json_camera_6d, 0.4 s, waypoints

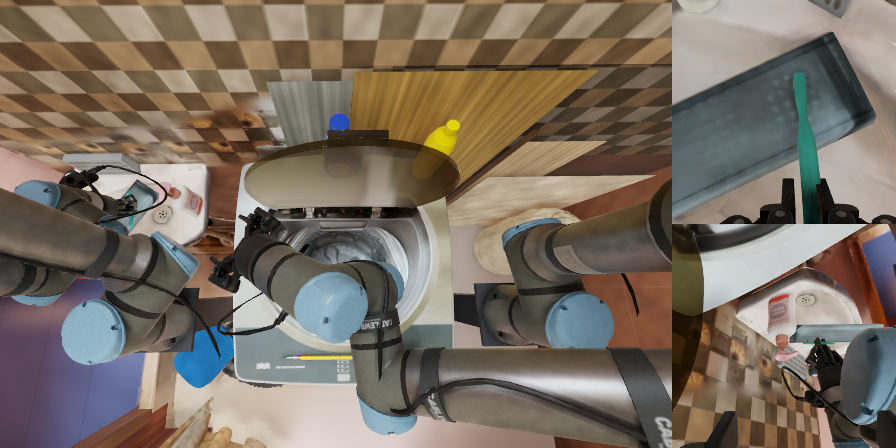R -207 28 516, -68 -21 70, -49 84 -23, 88. L -652 -39 846, -14 2 99, 84 -53 13, 16. Camera 761, 1 -24 -97
{"right": {"position": [-0.207, 0.028, 0.516], "rotation": [0.541, 0.503, 0.675, -0.494, 0.839, -0.229], "gripper": 0.088}, "left": {"position": [-0.652, -0.039, 0.846], "rotation": [-0.531, -0.846, -0.057, 0.835, -0.533, 0.134], "gripper": 0.016}}

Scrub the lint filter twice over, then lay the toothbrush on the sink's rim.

{"right": {"position": [-0.207, 0.028, 0.516], "rotation": [0.541, 0.503, 0.674, -0.494, 0.839, -0.229], "gripper": 0.088}, "left": {"position": [-0.652, -0.039, 0.850], "rotation": [-0.531, -0.845, -0.058, 0.835, -0.533, 0.137], "gripper": 0.000}}
